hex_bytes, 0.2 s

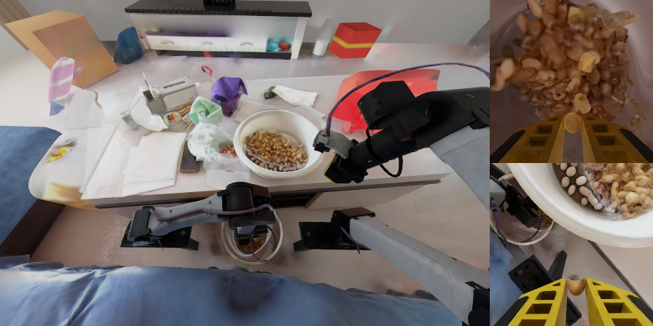R 227 371 212, -25 95 17, 58 1 81, 15. L -1 858 124, 8 100 1, 11 0 -99, 14. Camera 980, -1 84 55, 100 1 0

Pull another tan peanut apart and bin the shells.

800800800800800800DC6801805823800800800E0D
